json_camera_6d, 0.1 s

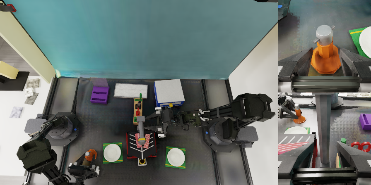R 37 165 896, -97 15 20, -6 -91 42, 39. L -278 354 933, 10 -63 77, 99 12 -4, 46. Camera 1034, 1 -44 -90
{"right": {"position": [0.037, 0.165, 0.896], "rotation": [-0.242, -0.398, -0.885, -0.055, -0.905, 0.422], "gripper": 0.039}, "left": {"position": [-0.278, 0.354, 0.933], "rotation": [0.068, -0.766, -0.639, 0.992, 0.118, -0.035], "gripper": 0.046}}

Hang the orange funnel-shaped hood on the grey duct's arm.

{"right": {"position": [0.060, 0.139, 0.884], "rotation": [-0.333, -0.390, -0.858, 0.029, -0.914, 0.404], "gripper": 0.040}, "left": {"position": [-0.275, 0.349, 0.936], "rotation": [0.058, -0.772, -0.633, 0.994, 0.103, -0.036], "gripper": 0.046}}
